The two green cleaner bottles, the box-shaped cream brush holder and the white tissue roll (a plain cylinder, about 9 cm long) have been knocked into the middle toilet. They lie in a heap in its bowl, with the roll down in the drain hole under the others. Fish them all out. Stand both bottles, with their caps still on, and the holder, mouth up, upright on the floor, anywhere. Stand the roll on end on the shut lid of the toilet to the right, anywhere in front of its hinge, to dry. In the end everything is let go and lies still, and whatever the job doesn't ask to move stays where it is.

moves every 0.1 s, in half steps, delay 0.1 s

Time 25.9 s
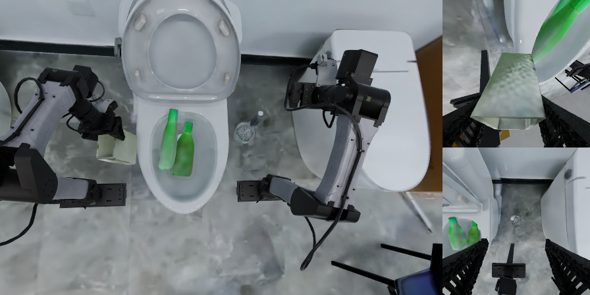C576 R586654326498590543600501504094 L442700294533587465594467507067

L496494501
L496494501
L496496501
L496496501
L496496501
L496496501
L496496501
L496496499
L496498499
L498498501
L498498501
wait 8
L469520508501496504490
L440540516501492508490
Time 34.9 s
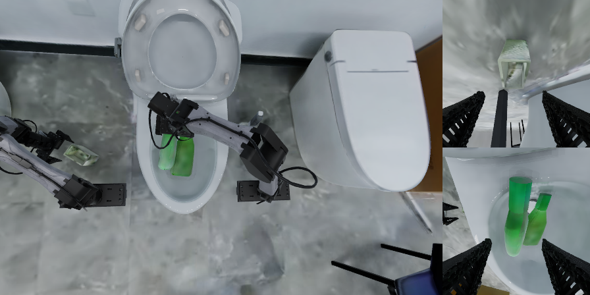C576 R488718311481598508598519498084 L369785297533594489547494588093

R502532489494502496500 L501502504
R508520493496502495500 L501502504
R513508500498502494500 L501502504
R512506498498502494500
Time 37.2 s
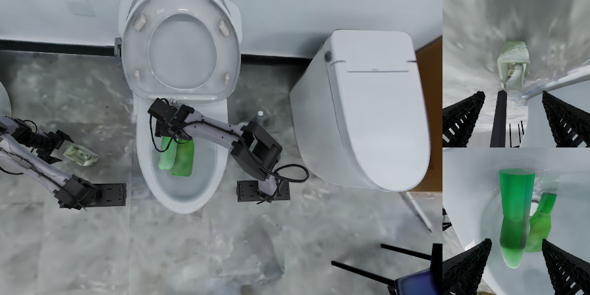C576 R487729311482598510598518495084 L369785297532594490546494588093

R490556508504502501500
R493542504502502499500
R497532503
R499524503
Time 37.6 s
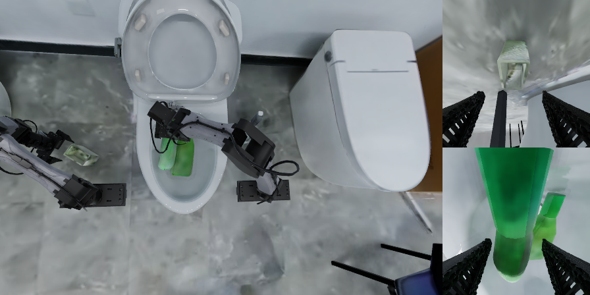C576 R486734312483598510598518495084 L369785297532594490546494588093

R498520501
R500516500
R502514499
R502514499
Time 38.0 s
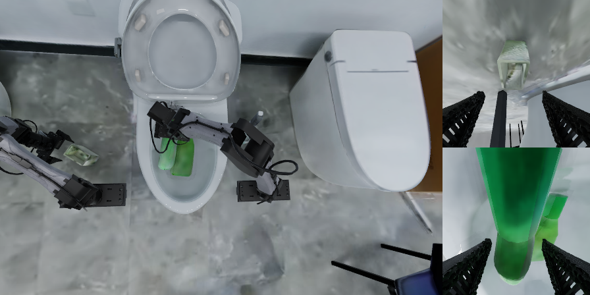C576 R486735312482598510598519495084 L369785297532594490546494588093

R502514499
R502514499
R502514499
R502514499
R502512499
R502510499
R502504499
hold
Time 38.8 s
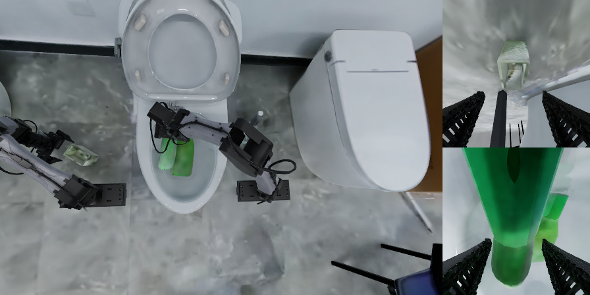C576 R486736312482598510598518494084 L369785297532594490546494588093

hold
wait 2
R500502500500500500460
R500502500500500500460
R500502500500500500460
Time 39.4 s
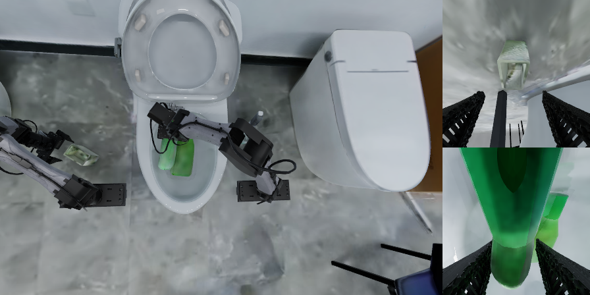C576 R486736312482598511598519494052 L369785297532594490546494588093

R504502501499500498460
R502500499499500498460
R502500499499500498460
R502500499499500498460
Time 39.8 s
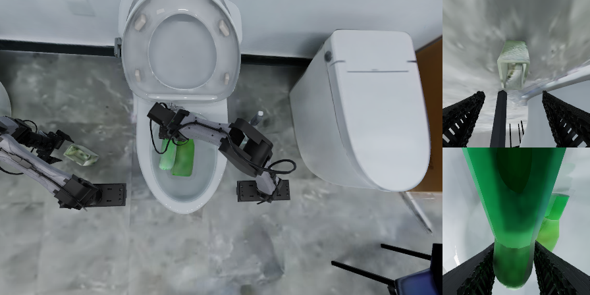C576 R486736312482598511598518494051 L369785297532594490546494588093

R508478497
R511456496497500497490
R523436494494508496490
R540416493489514493490
R575396483482522489490
R597378475479526488460
R626364478477534489460
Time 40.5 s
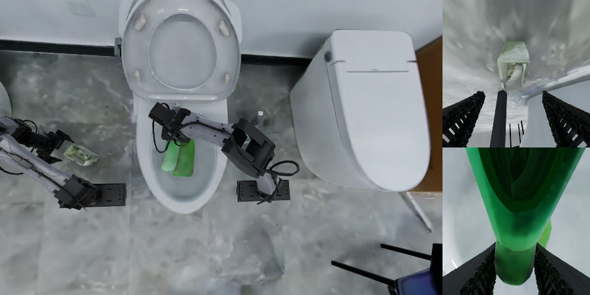C576 R493731310491599506598510485048 L369785297532594490546494588093

R640362478475542489460
R649370473473546490460
R654378467473548488490
R658388461471548489490
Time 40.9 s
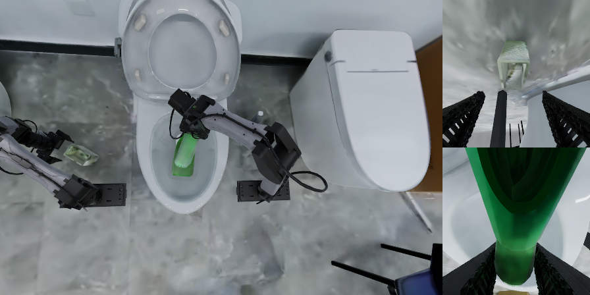C576 R515716312499600501593502463048 L369785297532594490546494588093

R660396454471546489490
R668406454475544487490
R672416454477542482490
R669432451479540482490
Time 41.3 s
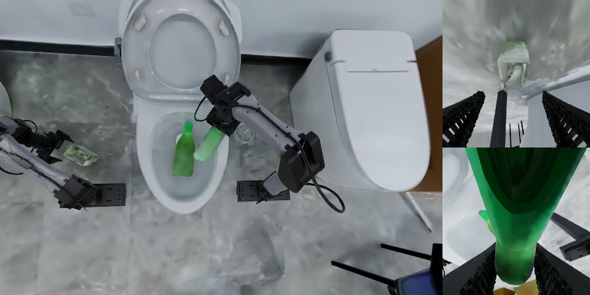C576 R539705312504600493580493440048 L369785297532594490546494588093

R662444449479538482490
R640456446480532486490
R619462445482526489490
R580466450485514494490
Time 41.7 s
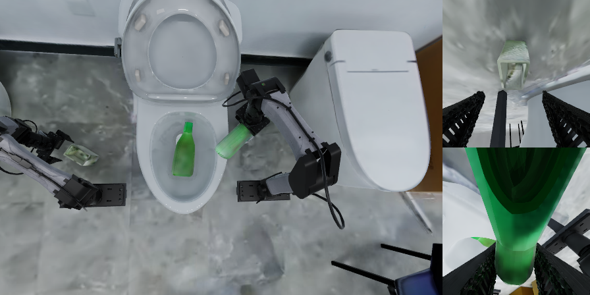C576 R562702311510599487562483423048 L369785297532594490546494588093

R554468452487508498490
R531468454489502499490
R523468454490500501490
R511470463491500503490
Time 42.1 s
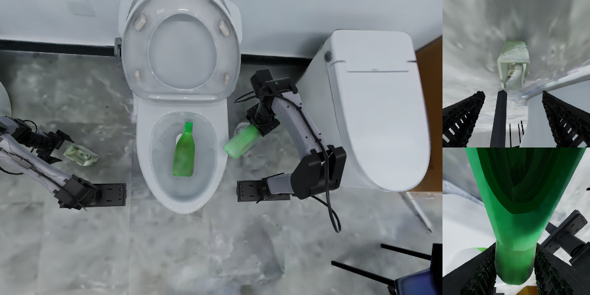C576 R567702310511598485558481420048 L369785297532594490546494588093

R501472472494500506490
R499472473494498506490
R499472473494498506490
R499472473494498506490
R499472473494498506490
R499472473494498506490
R499472473494498506490
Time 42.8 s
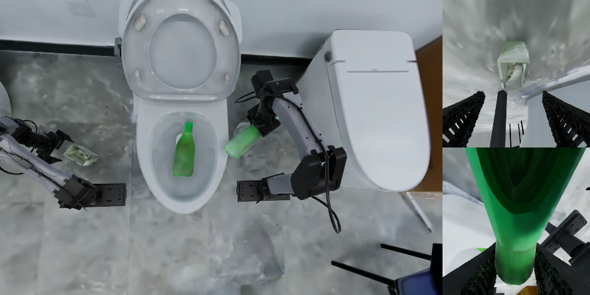C576 R567702310511598485558481420048 L369785297532594490546494588093

R502474474493500504490
R501480478492500503490
R501486485492500503490
R499492492
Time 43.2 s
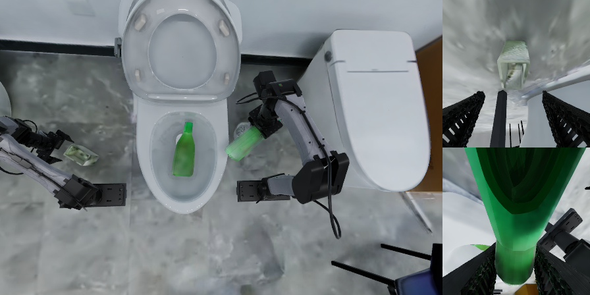C576 R568700307510598484558481421048 L369785297532594490546494588093

R498492494
R499492496
R499492496
R501494496
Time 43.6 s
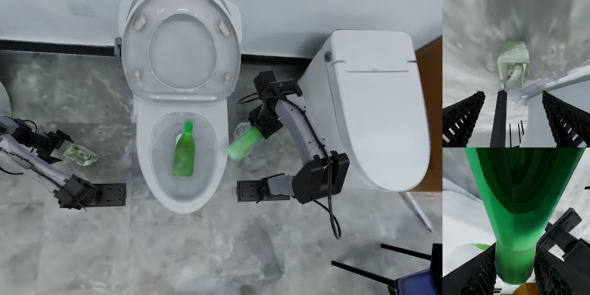C576 R568700307510598484559481421048 L369785297532594490546494588093

R500494494
R500494494496502501460
R500494494498502501460
R500494494497502499460
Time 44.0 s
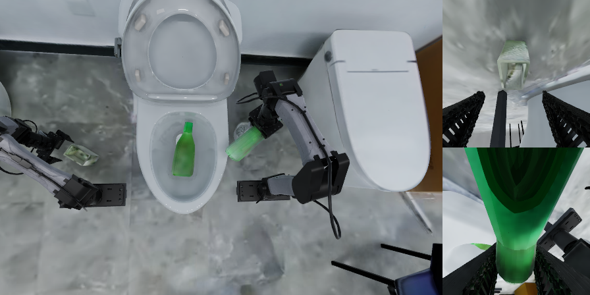C576 R568699307510598484559481421046 L369785297532594490546494588093

R500494494
R500494494
R532500494500510494490
R564508491504518486490
R600518479502528480490
R624532468497532472490
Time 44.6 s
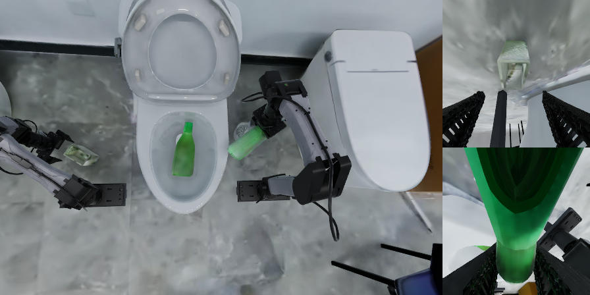C576 R574699306509598484551481416046 L369785297532594490546494588093

R645544461495538466490
R657550459496542463490
R665558450493546460490
R667562443488544460490
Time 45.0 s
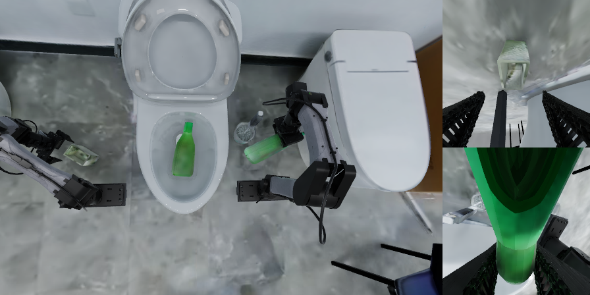C576 R596705297515596475522472407046 L369785297532594490546494588093

R661560433486544458490
R660558423486544458490
R651554409483542457490
R644550396483542457490
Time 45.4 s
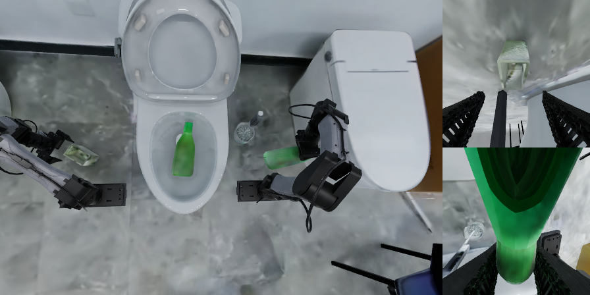C576 R618713284519592466488468406045 L369785297532594490546494588093

R631546382480542458490
R622544368477542457490
R607540356473540458490
R595536345471540459490
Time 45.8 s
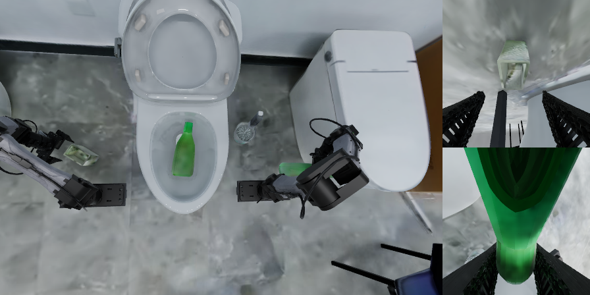C576 R633720265520588456456468416045 L369785297532594490546494588093

R582530337469540458490
R574524331466540457490
R565520324464542457490
R562514321462544456490
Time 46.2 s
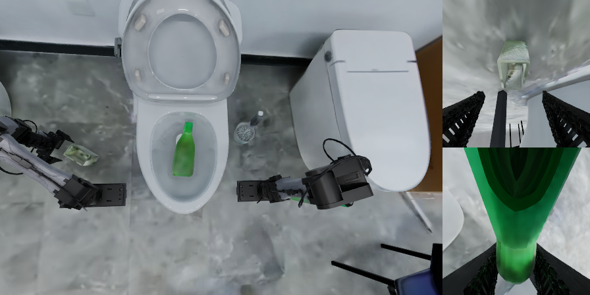C576 R640726240516582446432470434045 L369785297532594490546494588093

R565508318457548453490
R571500316454550450490
R562506316450554452490
R558508316445558451490
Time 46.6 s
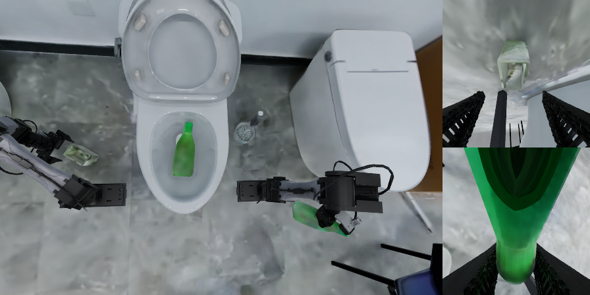C576 R642733214508575435413473458045 L369785297532594490546494588093

R558516322439560451490
R556520329435562450490
R550530337431564452490
R543534346430566454490
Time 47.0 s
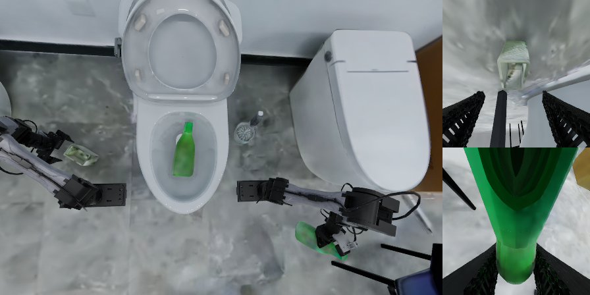C576 R647745192495564424404477487045 L369785297532594490546494588093

R535540353426564455490
R527542362425564460490
R514548379430558469490
R503554396435554478490
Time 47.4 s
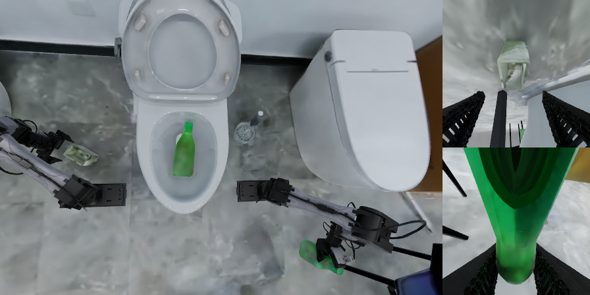C576 R654760173481550416402489515045 L369785297532594490546494588093

R495554417441544482490
R489558436447538488490
R480552460456528494490
R478548474462524494490
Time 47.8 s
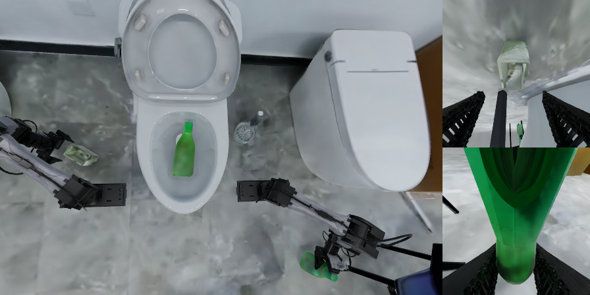C576 R658776162473542413404499529045 L369785297532594490546494588093

R474532486465520497490
R477522487465518497490
R475508487465518497490
R475498487467516496490
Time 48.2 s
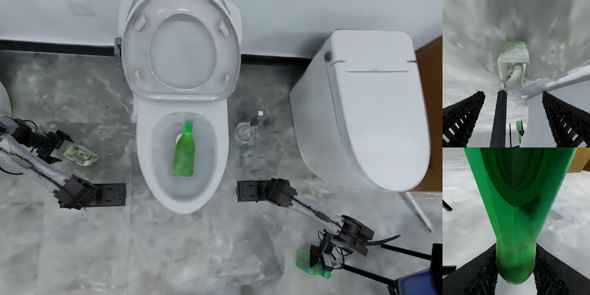C576 R658785162472541413405499530045 L369785297532594490546494588093

R475490487467516496490
R475484487467516496490
R475510500481510500490
R472536516495502504490
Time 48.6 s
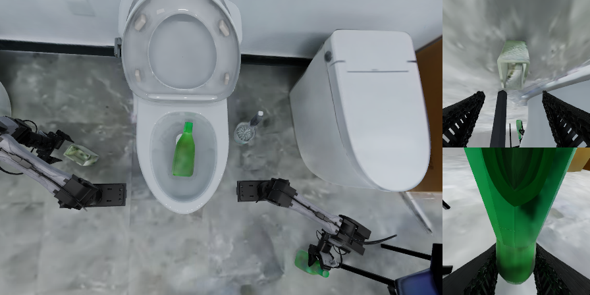C576 R658788162472541413405498530045 L369785297532594490546494588093

R471534514493502504490
R472524512490504501490
R475512506485506501490
R475512506485506501490
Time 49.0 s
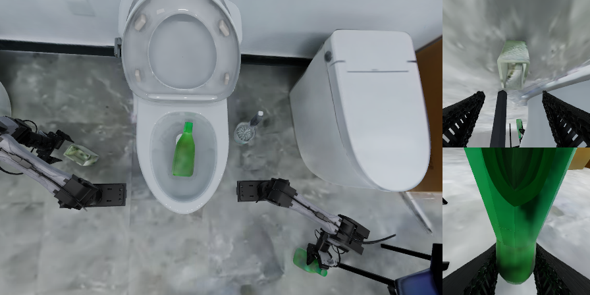C576 R657790163473544414404497529045 L369785297532594490546494588093

R475512506485506501490
R477512506485506501490
R477512506485506501490
R476512504485506501490
R476512504485506501490
R476512504485506501490
R477512506485506501490
R477512506485506501490
R475512506487506500490
R475512506487506500490
R475512506488506502490
R478518510489506504524 L513478508501504504500
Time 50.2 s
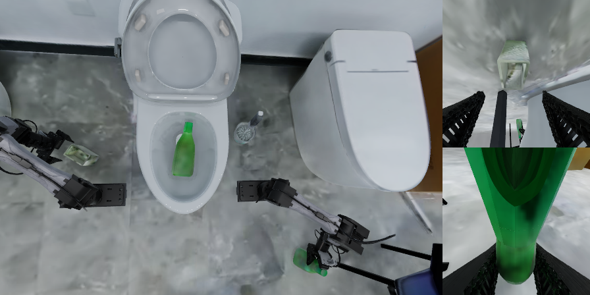C576 R657790163472543414404497529045 L370785297532594490546494588093

R483524512489506506524 L527456518504508507500
R485516511489506504540 L553426520504514505500
R481512513491504503527 L563408529504518507500
R475508515493504504517 L584392522503520503500
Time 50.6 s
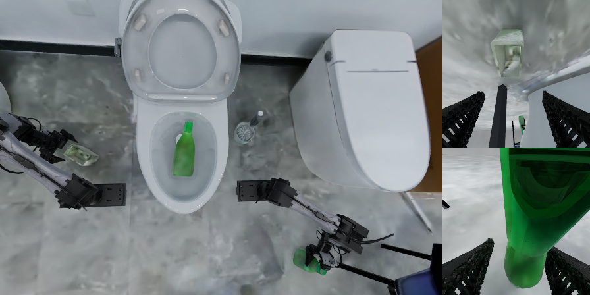C576 R659789162472541413405498530089 L378775298531594487553494585093

R479502511492504503500 L605382511499520498500
R477500520504504499500 L615380503497520497500
R477498531514502497500 L616380501497520499500
R480478547525504494500 L613384498498520501500
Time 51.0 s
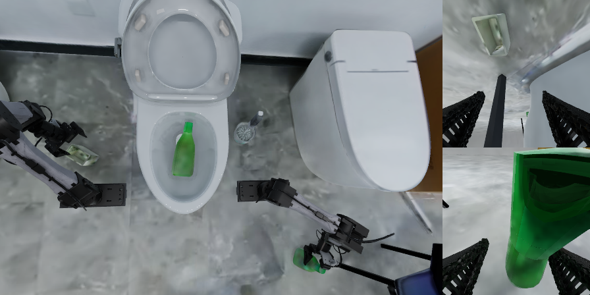C576 R657790163470542414405495531093 L394755300527595484565494575093

R495456554534504488500 L613384491496520501500
R512424568538504483500 L613388489497518503500
R525404580544504479500 L613392485497518503500
R523400592545494485500 L611392492500518506500
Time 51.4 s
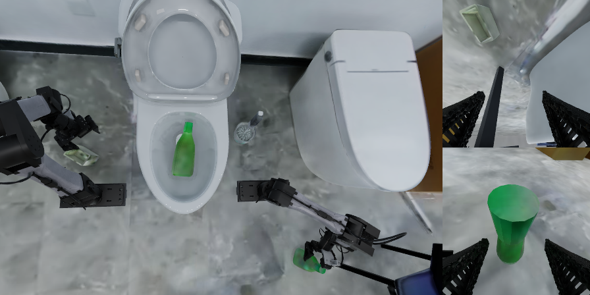C576 R657779171472559425405494530093 L412735302520597484577494563093

R515406600546486493500 L608392501503516509500
R503420596538470500500 L609402503507516515500
R500428589531458504500 L607408510510516518500
R482438584523444513500 L615422514515518518500
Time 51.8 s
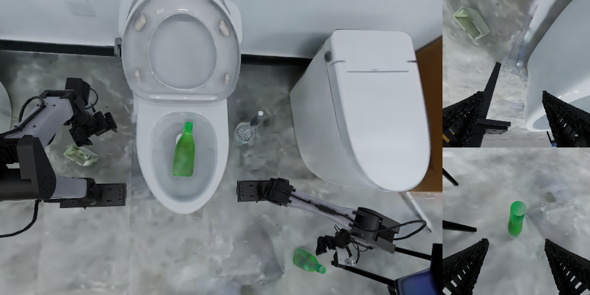C576 R660763184482574435402492518093 L432719301513598486587495548093

R475440576517434518500 L622432516517518520500
R469444576513430521500 L630458515515518520500
R469444576511428520500 L635478518515520520500
R470446580511428520500 L649500528522520516500
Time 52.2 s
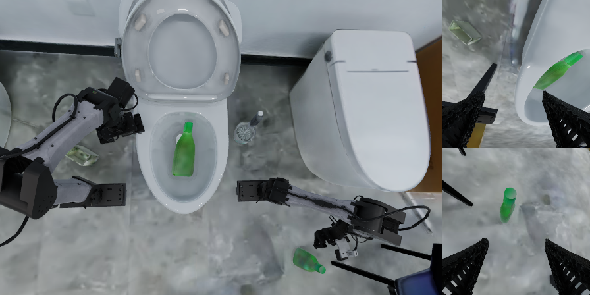C576 R651753197490580440404476485093 L455710300505600492595498530093

R468448585509428520500 L663516538529522511500
R459452590511428526500 L667532538534524507500
R444458597513430532500 L672544545539526502500
R445462599513430532500 L662570542536526500500
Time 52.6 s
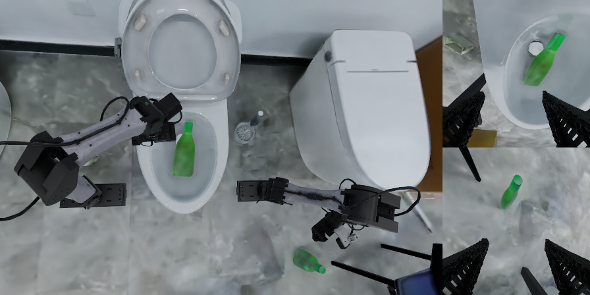C576 R645743211500583444419467451093 L479714298497600499599504511093

R438466603512432536500 L653588539536526500500
R436468604510432537500 L627606537533526497500
R434470605510434537500 L608614537530526496500
R431472602508434537500 L568610532523520499500
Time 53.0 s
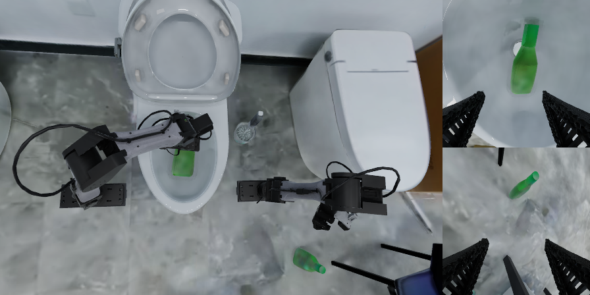C576 R640735228508586449447460425093 L496730297493599507600508495093

R430474598508436537500 L541606526517516501500
R434474598507436533500 L524576526515512499500
R438472597506436532500 L515556525513508500500
R438472597506436532500 L508540523511506501500
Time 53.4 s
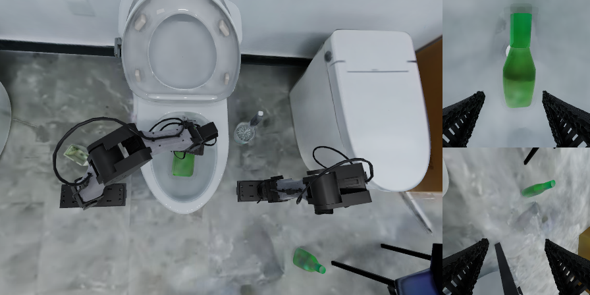C576 R635728246514589456482459411093 L498741298491599510599510491093

R437472593506436532500 L507536521511504501500
R437474593506436530500 L510522518508502499500
R441470594507436527500 L514512516508500497500
R436472591507436527500 L512512517508500497500
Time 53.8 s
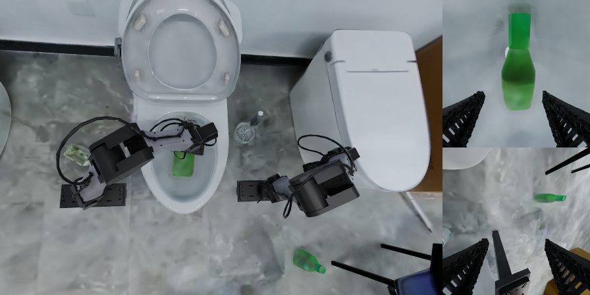C576 R627723262517592465521461410093 L498742298492599510599509491093

R431474589507438527500 L512512517506502498500
R423480585507438527500 L512512517506502498500
R418482583509438527500 L511512515506502498500
R412484578508436525500 L513512514508502497500
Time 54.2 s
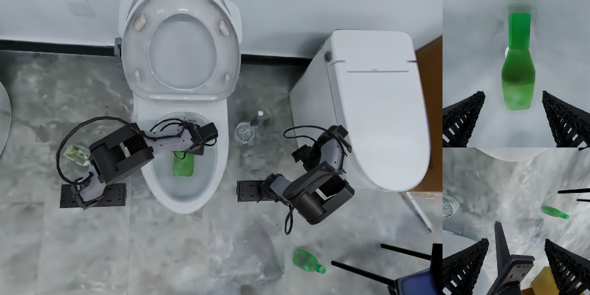C576 R617719278517595474556469423093 L498742298492599510599509491093

R408484578510436524500 L513512514508502497500
R403490575508436525500 L513512514506502498500
R400496572505436528500 L513512514506502498500
R396500567505436528500 L513512514508502497500
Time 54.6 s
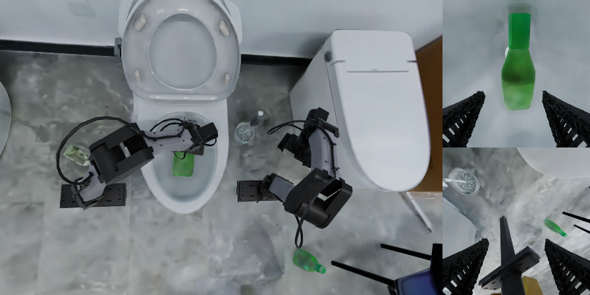C576 R602716291515598484583479449093 L498742298492599510599509491093

R393504564503436527500 L513512514506502498500
R388506574506434525500 L513512514506502498500
R385506585515434525500 L512512517508502497500
R387504583515436525500 L513512514508502497500
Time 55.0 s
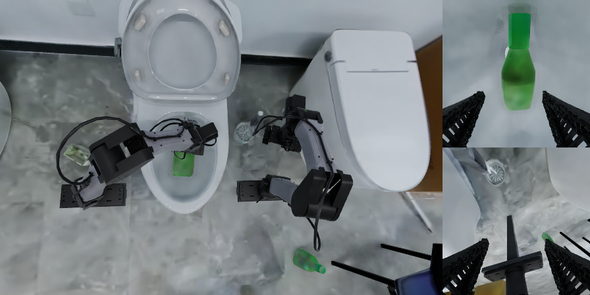C576 R585715302509599490598490483093 L498742298492599510599509491093

R390504580517438524500 L513512514506502498500
R402504571515446520500 L513512514506502498500
R414506563515454518500 L512512517508502497500
R437506551511470515500 L513512514508502497500
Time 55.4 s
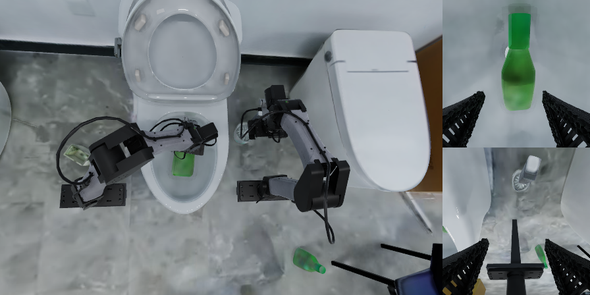C576 R571714310503600496599498512093 L498742298492599510599509491093

R455508541510480511500 L513512514508502497500
R469510534509488508500 L511512515506502498500
R474510528507492508500 L512512517506502498500
R486510520506496504500 L512512517508502497500
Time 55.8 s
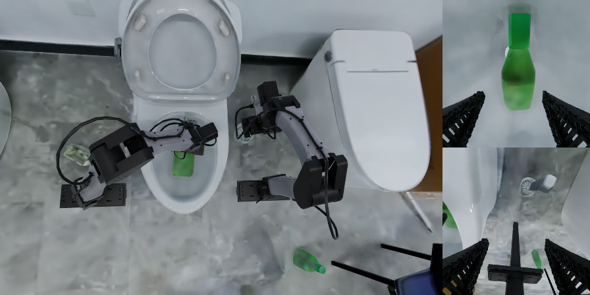C576 R567714312501600497598500520093 L498742298492599510599509491093

R495508510505500503500 L513512514508502497500
R497510510 L513512514506502498500
R495510510 L513512514506502498500
R495510510 L513512514508502497500
R492510509 L513512514506502498500
R492510509 L513512514506502498500
R492510509 L512512517506502498500
R493510511 L513512514508502497500
R492510509 L513512514506502498500
R492510509 L513512514506502498500
R492510509 L512512517508502497500
R495510510 L513512514508502497500
R495510510 L513512514506502498500
R495510510 L513512514506502498500
R492510509 L526534533513498496500
R492510509 L539556552520494495500
R496508508 L540574556520494495500
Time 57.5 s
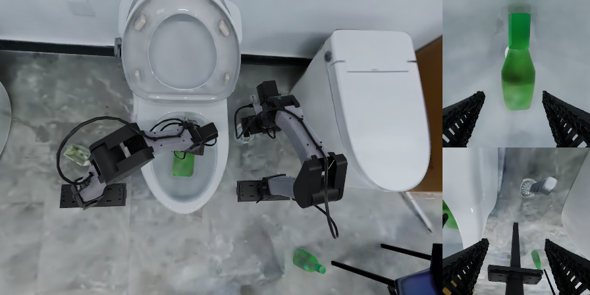C576 R567714313501600498598500520093 L499743299491599511599510491093

R497510505 L538578555520494495500
R497508503 L522574545516494497500
R497508503 L512572540514494497500
R497510503 L507568538514496497500
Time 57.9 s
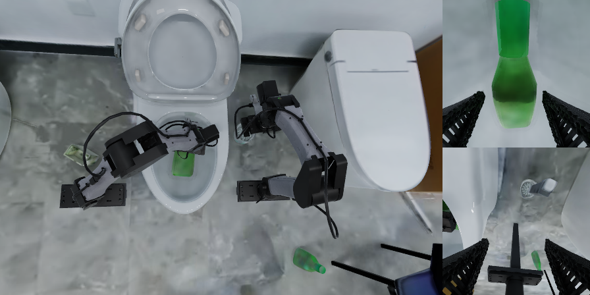C576 R567714313501600498598500520093 L500754301489599512599512492093

R497510503 L505564534512498498500
R497508503 L504550530512498498500
R497508503 L501542527510498499500
R497510503 L502532525510498499500
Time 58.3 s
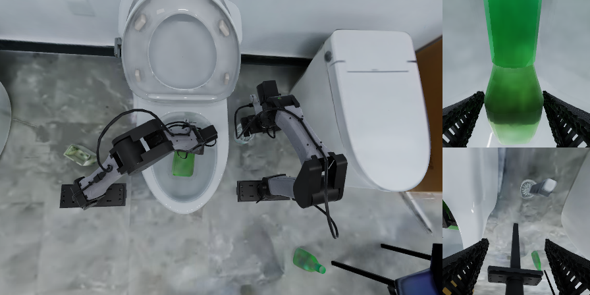C576 R567714313501600498598500520093 L499759302489599512599512493093

R497510503 L502532525510498499500
R497508503 L501516515506498500500
R497508503 L502502506502498499500
R497510503 L502502506
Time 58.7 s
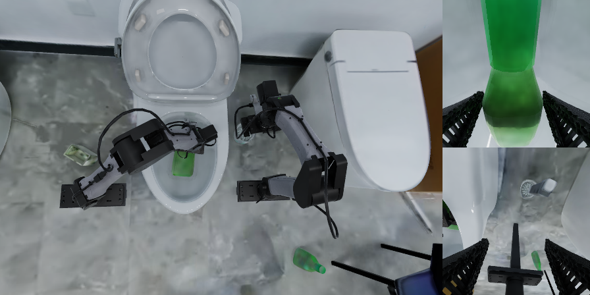C576 R567714314501600498598500520093 L500759302489599513599512493093

R497508503 L500502506
R497508503 L503502508
R497508503 L505502509
R497510503 L505502509
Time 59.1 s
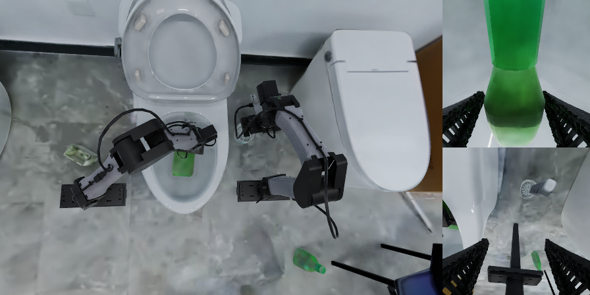C576 R567714314501600499598500520093 L499759302488599512599513493093

R497508503 L505502509
R498508501 L505502509
R497510499 L505502509
R497508499 L505502509
R497508499 L505502509
R497508499 L505502509
R497508499 L507502508
R497508499 L505502509
R497508499 L505502509
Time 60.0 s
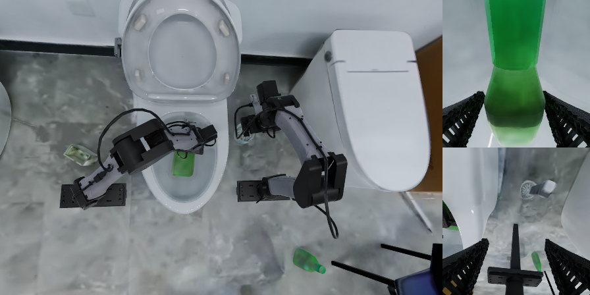C576 R566714314501600499598500520093 L499759302488599512599513493093

R498506501 L505502509
R497506499 L507502508
R497506499 L507502508
R497506499 L507502508
R497506499 L507502508
R497506499 L507502508
R497504499 L507502508
L506502506
L504502505
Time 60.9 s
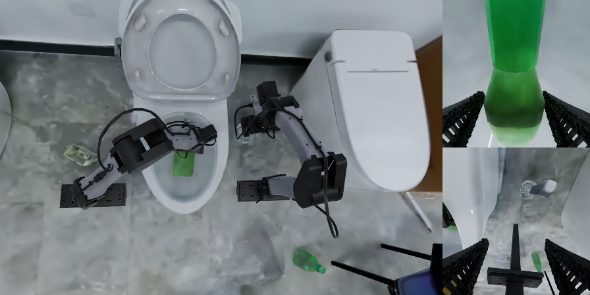C576 R566714314500600499598500520093 L499759303489599512599512494093

L503502503
L501502504
hold
hold
